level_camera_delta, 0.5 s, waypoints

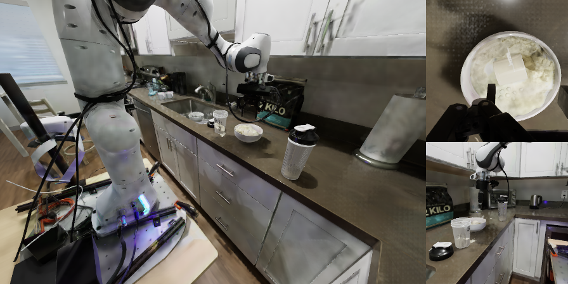R 192 271 729, 2 99 12, -94 -2 34, 67. Camera 628, 0 51 86, 100 -1 0

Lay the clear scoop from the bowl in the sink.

R506569482510463495468
